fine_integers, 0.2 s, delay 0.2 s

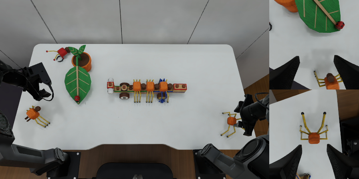R 156 -448 135, 1 1 -100, -96 28 -1, 58. L 306 392 139, 13 -22 -97, -85 -52 0, 76. Camera -1 -1 854, 38 -1 -93, -2 -100 1
15571,-44781,13485,-18792,25002,19,5774,30623,39169,13915,26132,-14671,3332,7596

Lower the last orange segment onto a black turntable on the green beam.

15577,-44774,13487,-18793,24993,38,5830,24891,43664,12751,26970,-13006,3556,7634
